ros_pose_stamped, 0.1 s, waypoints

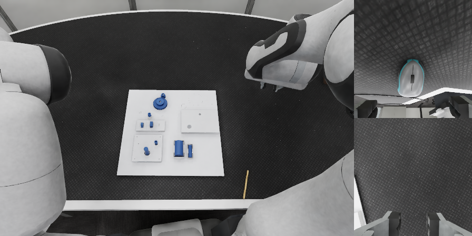R 454 -394 161, 2 -1 -100, -42 -91 0, 28. L 305 530 72, -71 -17 -69, 22 -97 1, 76. Camera -11 13 809, 51 -8 -86, -14 -99 0
right_pose: {position: {x: 0.4542, y: -0.3943, z: 0.1612}, orientation: {x: 0.977, y: -0.212, z: 0.013, w: 0.004}}
right_gripper: {position: 0.0279}
left_pose: {position: {x: 0.3053, y: 0.5302, z: 0.0719}, orientation: {x: 0.912, y: 0.101, z: -0.394, w: 0.050}}
left_gripper: {position: 0.0756}

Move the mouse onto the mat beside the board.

right_pose: {position: {x: 0.4322, y: -0.4384, z: 0.1800}, orientation: {x: 0.977, y: -0.215, z: 0.006, w: 0.004}}
right_gripper: {position: 0.0281}
left_pose: {position: {x: 0.3072, y: 0.5350, z: 0.0741}, orientation: {x: 0.912, y: 0.094, z: -0.397, w: 0.043}}
left_gripper: {position: 0.0776}
